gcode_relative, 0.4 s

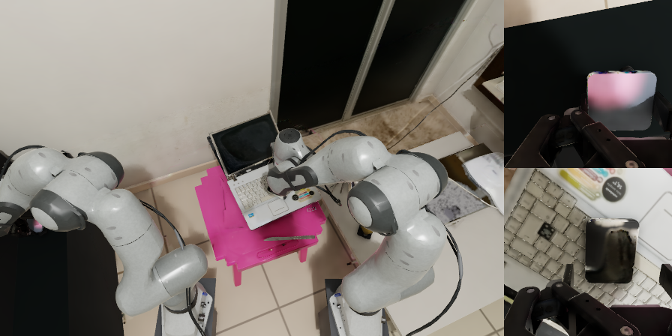R 439 -46 263, 5 3 -100, -88 48 -3, 87. L 235 888 305, 1 0 -100, -98 -19 -1, 65. Camera -190 40 1388, 53 3 -85, 1 -100 -2

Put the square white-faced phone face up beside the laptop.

T1 G91 G1 X0.2 Y0.0 Z-3.3 A0.0 B0.0 C0.0 S86.3
T2 G91 G1 X0.0 Y-0.5 Z13.6 A0.0 B0.0 C0.0 S24.1
